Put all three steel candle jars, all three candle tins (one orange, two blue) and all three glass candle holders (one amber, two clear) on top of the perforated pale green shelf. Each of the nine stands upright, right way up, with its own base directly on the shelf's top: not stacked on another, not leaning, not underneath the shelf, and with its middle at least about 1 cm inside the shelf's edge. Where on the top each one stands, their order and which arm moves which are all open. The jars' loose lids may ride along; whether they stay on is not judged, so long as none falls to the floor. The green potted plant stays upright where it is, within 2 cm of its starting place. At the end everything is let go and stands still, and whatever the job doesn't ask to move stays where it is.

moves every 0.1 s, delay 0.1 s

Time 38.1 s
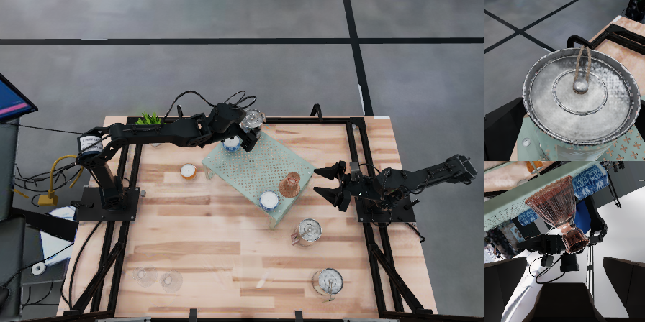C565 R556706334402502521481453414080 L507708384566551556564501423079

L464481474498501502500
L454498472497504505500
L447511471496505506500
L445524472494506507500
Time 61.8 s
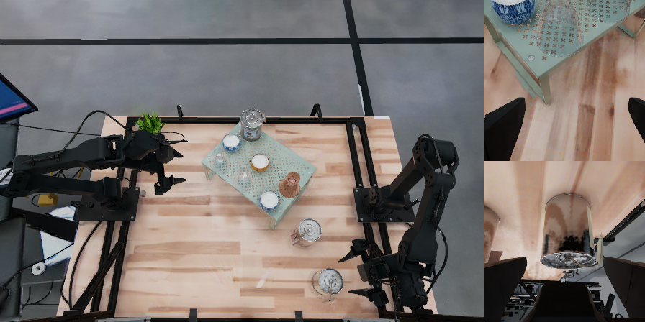C565 R578740267433573486521501402080 L456711343569571515521501402079

R475525493
R480521495
R487514497
R492510498
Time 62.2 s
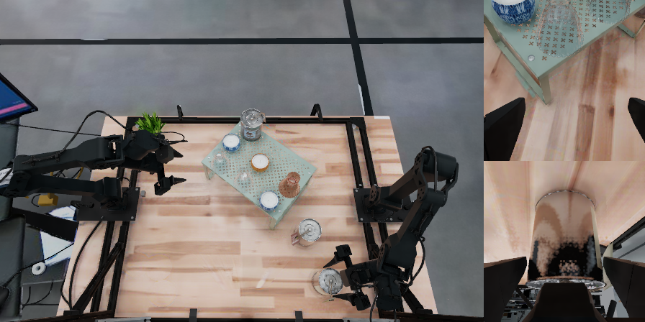C565 R569748264433572485522500402080 L456711343569571515521501402079

R496505499499500500460
R499502500499500500460
R500500501500500500460
R500500500500500500460
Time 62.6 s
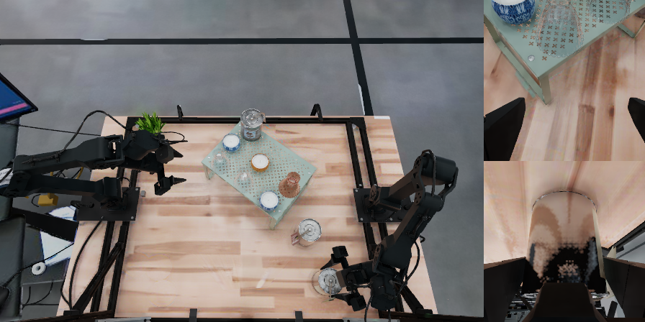C565 R567750264433572484522499402075 L456711343569571515521501402079

R500500500500501500460
hold
R500493500
R500487501
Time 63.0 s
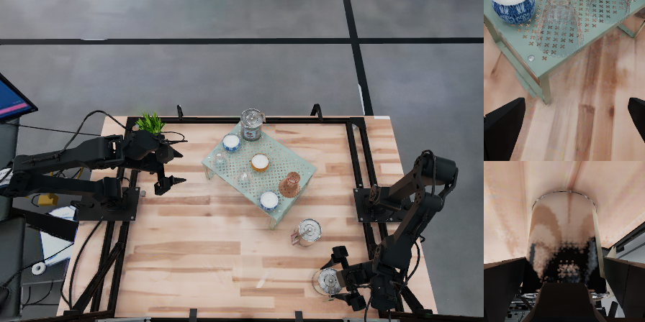C565 R568750264433573485522500402075 L456711343569571515521501402079

R499472512
R497462522500502500490
R495454537500505500490
R495450545500506500490
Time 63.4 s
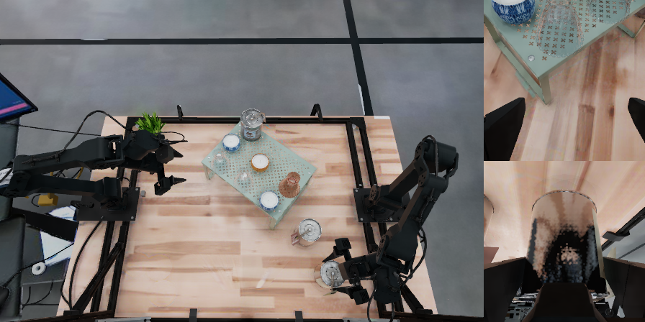C565 R567739270433573486520500402075 L456711343569571515521501402079

R494449550499506500490
R494450551500506500490
R493453553500506501490
R493455554500507501490
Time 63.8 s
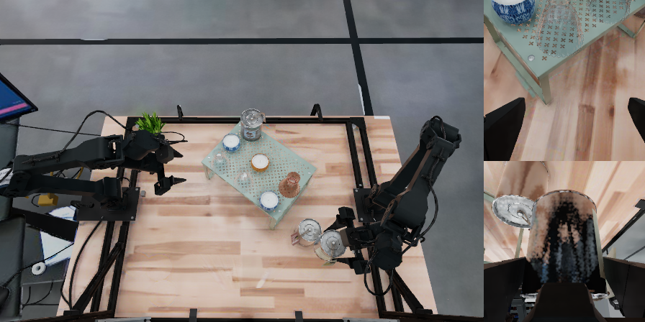C565 R564719290432573492511500401075 L456711343569571515521501402079

R493458556500507501490
R493459558500508500490
R493465558500508500490
R492469558500509501490
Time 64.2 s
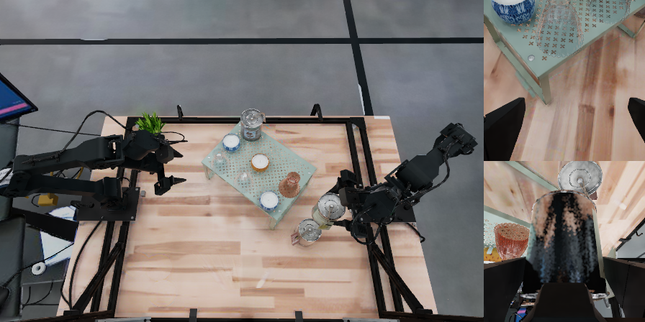C565 R561703312432573500500500400075 L456711343569571515521501402079

R490478559500510501490
R489484559500510501490
R485496561500511501490
R482503563500511501490
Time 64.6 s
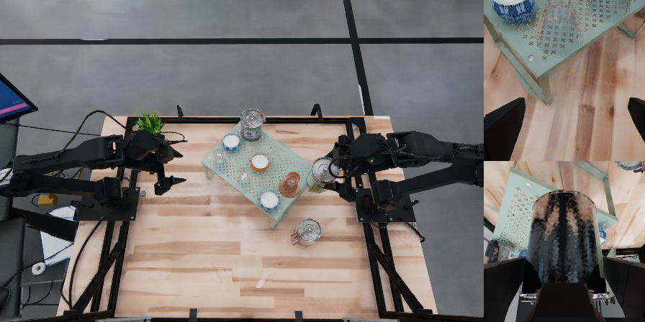C565 R557695336432573509486499401075 L456711343569571515521501402079

R473512561501509500490
R466516557501506500490
R454517547500500501490
R447515540500496501490
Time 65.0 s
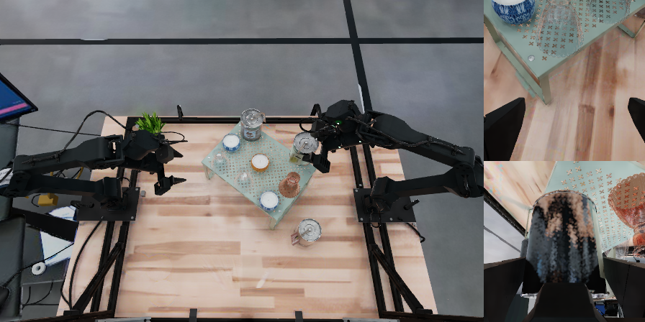C565 R545701360434573517475499403075 L456711343569571515521501402079

R450515526501493501490
R458515518501493501490
R475515509500495501490
R488516504
